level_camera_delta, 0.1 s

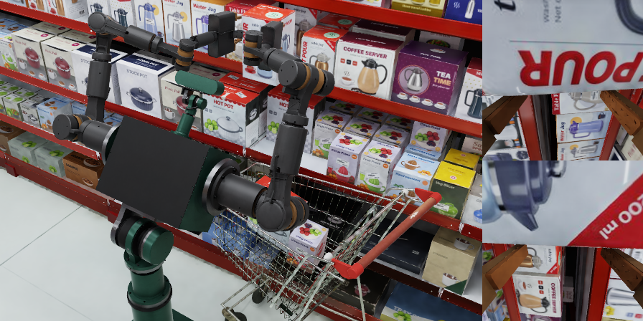R 135 686 1749, 37 10 92, 6 -99 9, 72. L -3 687 1839, 61 10 79, -5 99 -9, 72. Base. Head 0 30. Camera 1237, 0 56 83, 100 0 0

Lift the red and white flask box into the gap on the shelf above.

R507501510500500501499 L508500510499500501499 B500500500 E500501
